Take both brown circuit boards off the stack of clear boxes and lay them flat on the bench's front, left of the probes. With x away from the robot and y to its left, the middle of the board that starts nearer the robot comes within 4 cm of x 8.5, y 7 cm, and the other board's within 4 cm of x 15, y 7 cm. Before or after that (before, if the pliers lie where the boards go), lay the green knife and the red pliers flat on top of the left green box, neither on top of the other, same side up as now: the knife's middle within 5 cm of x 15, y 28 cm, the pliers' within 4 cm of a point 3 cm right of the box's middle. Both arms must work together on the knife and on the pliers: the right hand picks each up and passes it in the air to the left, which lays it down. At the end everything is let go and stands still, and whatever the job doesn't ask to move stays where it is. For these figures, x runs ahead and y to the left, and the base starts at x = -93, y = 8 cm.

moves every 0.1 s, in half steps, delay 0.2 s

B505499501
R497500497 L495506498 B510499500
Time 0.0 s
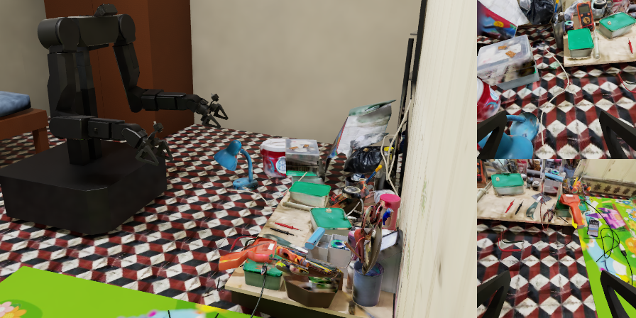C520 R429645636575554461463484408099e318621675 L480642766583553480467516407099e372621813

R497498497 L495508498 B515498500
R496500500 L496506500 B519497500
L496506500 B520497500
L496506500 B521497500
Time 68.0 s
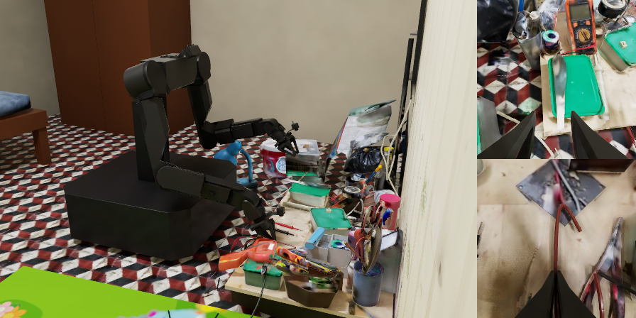C520 R532714609552583480464500407004e434650612 L565669727566567467455500410037e463656774

R522474541
R526490552
R530502568
R532506571
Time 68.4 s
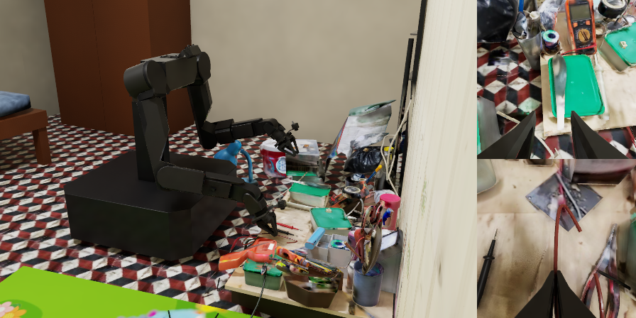C520 R533709612552582478463499407004e435650613 L565669727566567467455500410037e463656774

R524522544
R519536521
R507540502
R504536500
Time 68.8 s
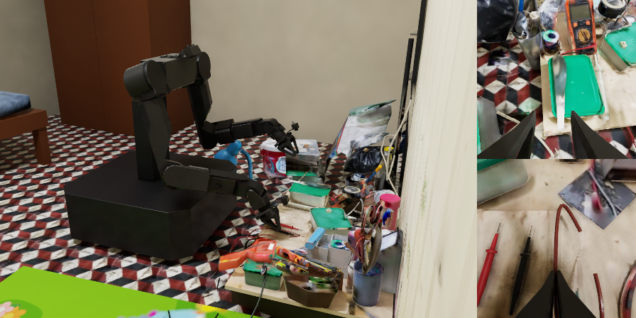C520 R538711623554582480464500407004e439652620 L565669727566567467455500410037e463656774

R504526500
R510518503
R510506503
R510502503
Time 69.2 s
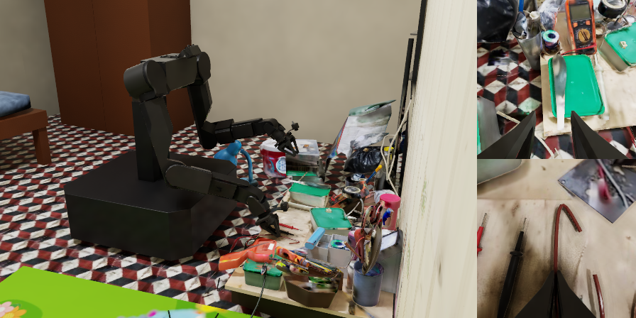C520 R537717623553582479465499406004e441652622 L565669727566567467455500410037e463656774

R510498503502500499519
R510498503502500499519
R510498503502500499512
R510498503
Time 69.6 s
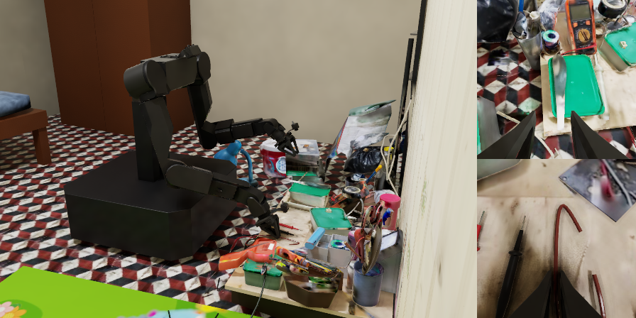C520 R537718623552583479465499406015e441652622 L565669727566567467455500410037e463656774

R509498501
R509498501
R507488502
R503478503
R493452505
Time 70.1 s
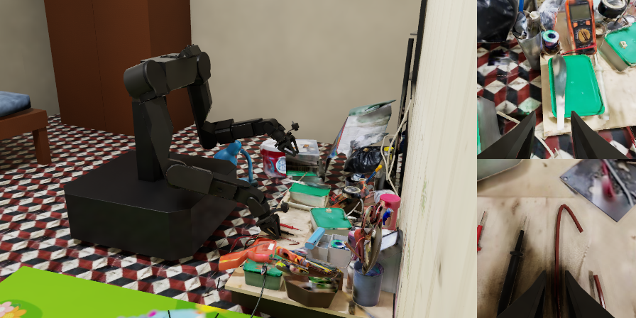C520 R537718623552583480465499406021e441652622 L565669727566567467455500410037e463656774

R484430504
R465444481495508487508
R439474453489516483508
R438500462493514492505
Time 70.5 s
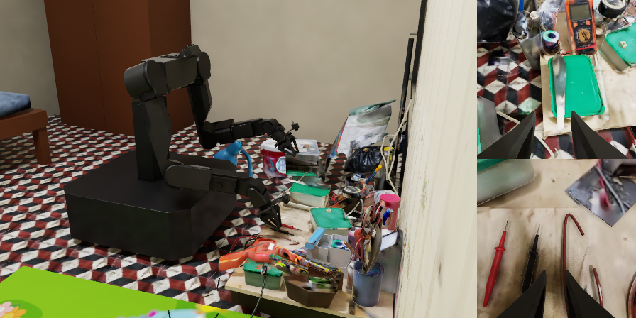C520 R537708625554582480463502407022e438653621 L565669727566567467455500410037e463656774

R442506456492516490524
R451500444489520483524
R461498455494514490513
R449514456494514496518
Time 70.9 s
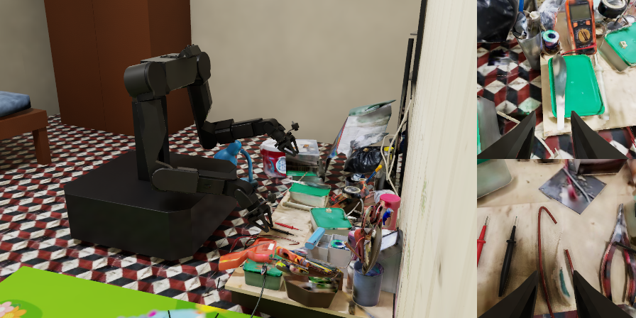C520 R528707620559575470453500412044e427656622 L565669727566567467455500410037e463656774

R453506450491516488517
R452508454492516490509
R461516455495510498500
R480512459497506499500
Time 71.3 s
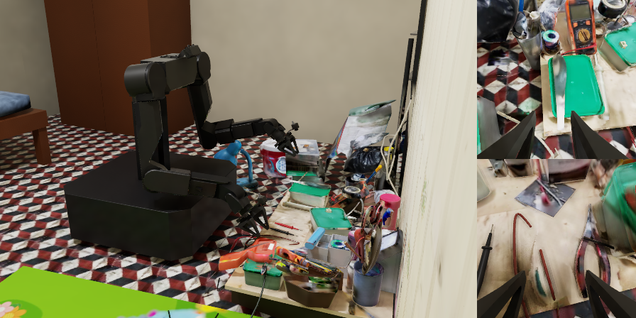C520 R521708613561568460445500417066e420657623 L565669727566567467455500410037e463656774

R484508453497506499500
R486508458
R485512461
R485512467496504501500
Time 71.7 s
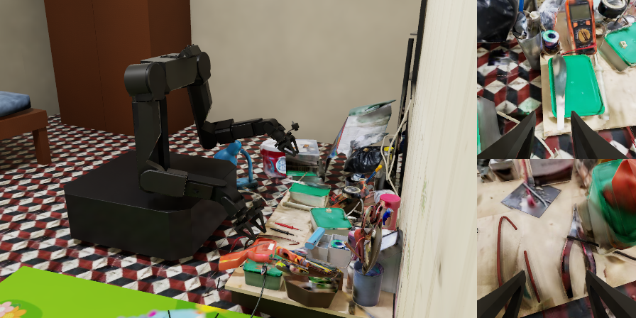C520 R518708608562566458442502419066e417657623 L565669727566567467455500410037e463656774

R487510466e492500497
R490510468
R490512469
R491510478
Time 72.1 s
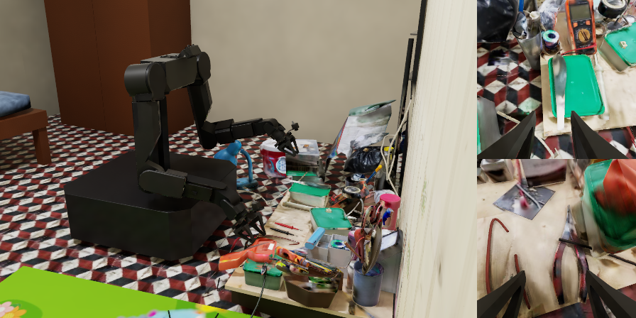C520 R518710605562566457441503419066e416657622 L565669727566567467455500410037e463656774

R490508480
R491504482
R491504482
R491504482
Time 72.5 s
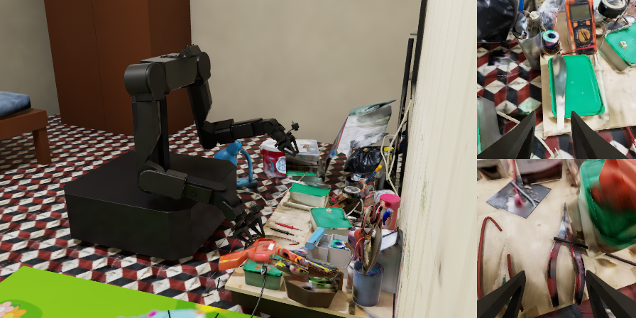C520 R517711604561566457441502419066e416657622 L565669727566567467455500410037e463656774

R491504482
R491504482
R492504484
R496502489
R499502496
hold
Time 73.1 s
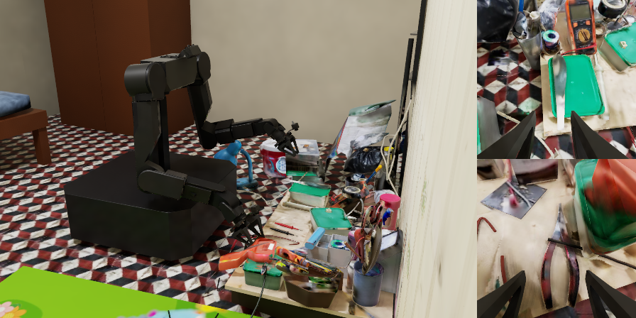C520 R516711602560566456440501420066e416657622 L565669727566567467455500410037e463656774

hold
R500508496
R502516493
R501522491
R506520493
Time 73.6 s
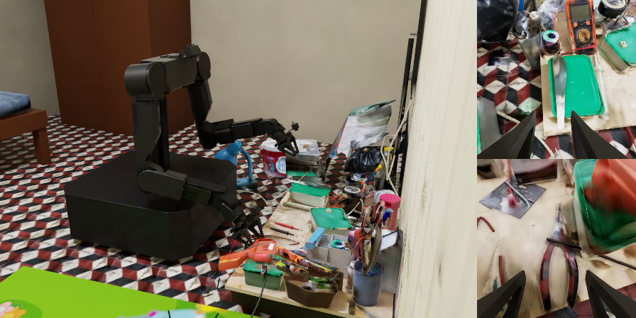C520 R516712601561566456440501420066e416657621 L565669727566567467455500410037e463656774

R509516496
R511514500
R510510505
R508510505
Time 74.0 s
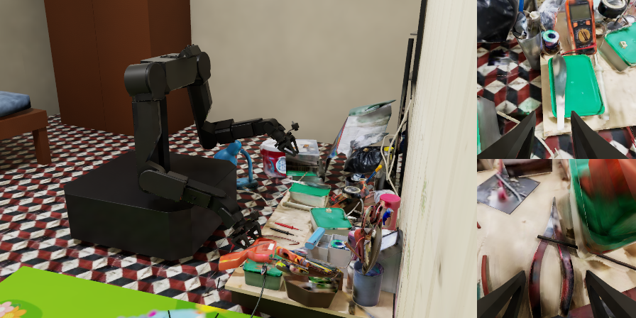C520 R516716599560566455440500420066e417657621 L565669727566567467455500410037e463656774

R510512505
R508514505
R505510509
R504508509
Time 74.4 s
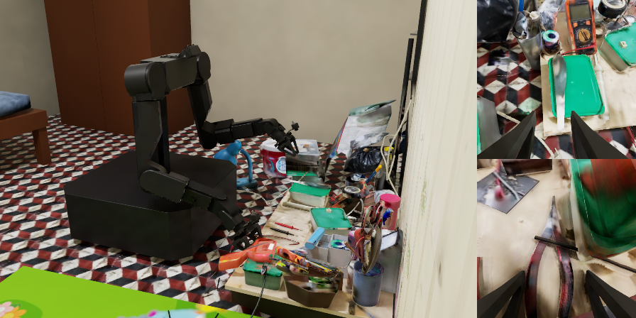C520 R516718598561565455441499419066e418656621 L565669727566567467455500410037e463656774

R504506511
R504506511
R504506511
R504506511
R504506511
R504506511
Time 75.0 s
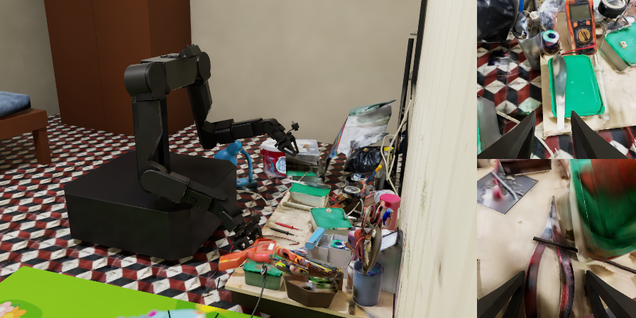C520 R517718597561565455440499420066e418656621 L565669727566567467455500410037e463656774

R502506510
R501504508
R501504508
R500504506
R501504508
R501504508
R500504506
R501504508
R501504508
R501506508
R500504506501500502460
R501504508501500502460
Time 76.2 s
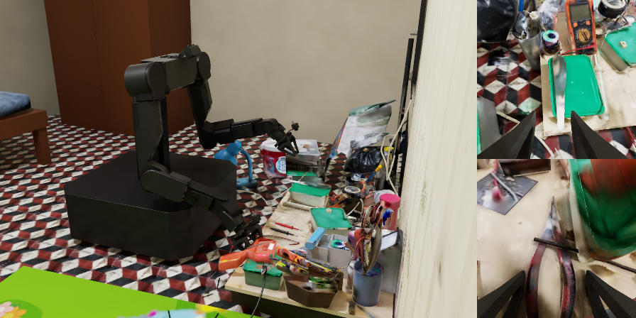C520 R517718598560565454440500420066e419657621 L565669727566567467455500410037e463656774

R500504506500500500460
R498504507500498500460
R498506507501498502460
R499504509500496500490
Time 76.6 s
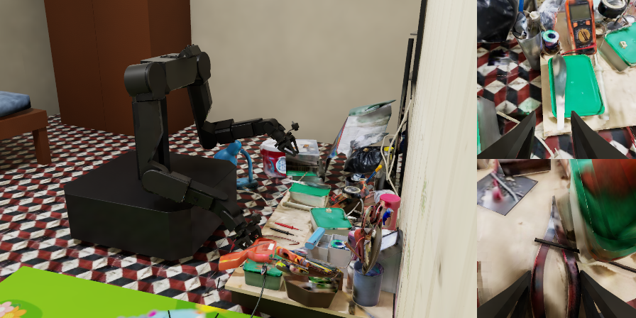C520 R517718598560565454439500421053e419657621 L565669727566567467455500410037e463656774

R499504509500492500490
R498502516501482502490
R498500516501474502490
R500496522497466499490 L499502496500502500500
R496496523497466499490 L498500494499506498500
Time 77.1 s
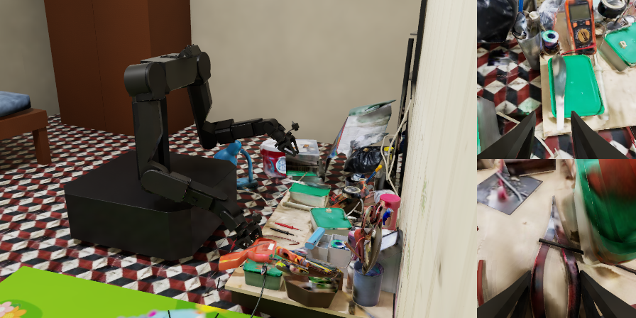C520 R518718599563566458444501417053e419656620 L565669727566567467455500411037e463655774

R490498523498466501490 L495500487502516493500
R490498525498464501490 L492500484503522492500
R489490528498464501490 L484504481505528492500
R492480529500466500490 L484504476505530490500
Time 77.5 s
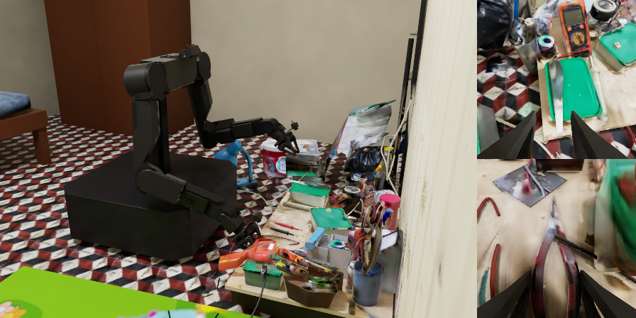C520 R518718601570566472463500407053e416654613 L565668725566565463449502414037e464655776

R499454535499464498490 L482508477506532489500
R505428528497462497490 L486508475506534489500
R516426541495462493490 L486514482507530491500
R523436553495462493490 L489514483505528492500
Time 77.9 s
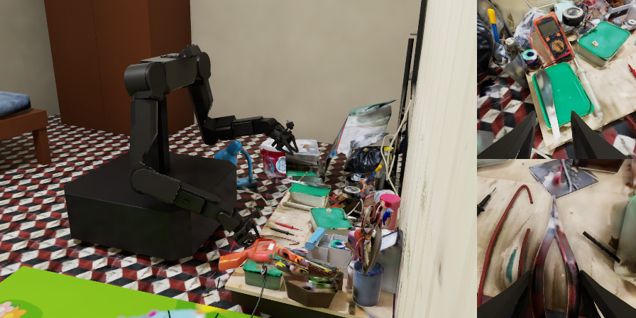C520 R518715608573568491486501401053e413650607 L562665720563559449431512428037e466651783

R522456552498472494490 L493512488505518496500
R529450542494472490490 L496514489507520495500
R529452547489466489490 L494508479505528490500
R530450550486462486490 L497506480508530488500
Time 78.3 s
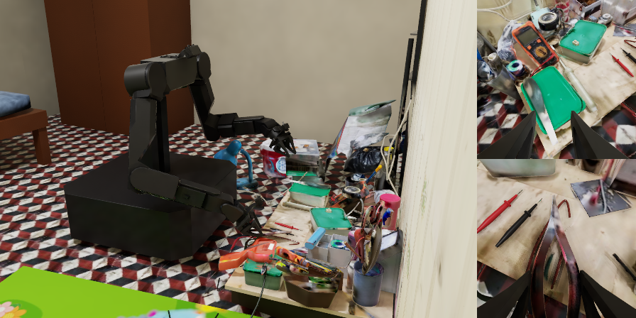C520 R520708617574567506507502400053e414647602 L559666715556556439420518443037e469648788

R530450549485462484490 L497506482508530488500
R524456540483464483490 L496504478506532489500
R523458536482466481490 L495506481506532489500
R521460537485466482490 L497506480508530486500
